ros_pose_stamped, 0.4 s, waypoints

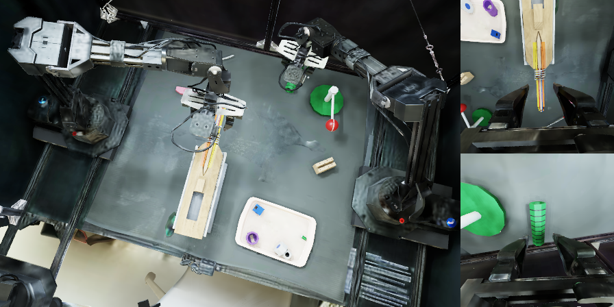R 358 -116 44, 0 1 -100, 16 99 1, 50. L 49 74 182, -29 0 -96, -3 100 1, 53. Camera -204 -40 936, 24 7 -97, 26 -97 0
right_pose: {position: {x: 0.3580, y: -0.1159, z: 0.0441}, orientation: {x: 0.079, y: 0.997, z: 0.003, w: 0.001}}
right_gripper: {position: 0.0499}
left_pose: {position: {x: 0.0491, y: 0.0743, z: 0.1819}, orientation: {x: 0.014, y: -0.989, z: -0.003, w: 0.147}}
left_gripper: {position: 0.0533}

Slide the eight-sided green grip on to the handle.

right_pose: {position: {x: 0.3579, y: -0.1214, z: 0.0160}, orientation: {x: 0.081, y: 0.997, z: 0.005, w: -0.007}}
right_gripper: {position: 0.0505}
left_pose: {position: {x: 0.0491, y: 0.0743, z: 0.1819}, orientation: {x: 0.013, y: -0.989, z: -0.003, w: 0.147}}
left_gripper: {position: 0.0541}
